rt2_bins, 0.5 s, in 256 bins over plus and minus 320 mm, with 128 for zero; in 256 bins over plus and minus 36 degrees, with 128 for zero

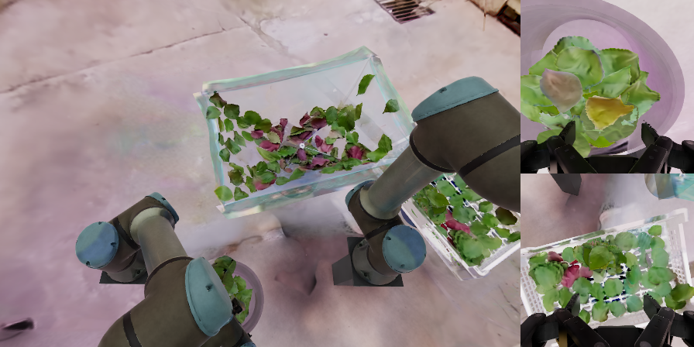R 296 -777 538, 1 0 -100, 96 26 1, 87. L -150 129 177, 39 39 -84, -71 71 0, 87. Camera -164 -12 1363, 45 -1 -89, 1 -100 2

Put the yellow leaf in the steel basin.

0 128 128 128 128 128 128 0 124 121 171 86 170 123 0
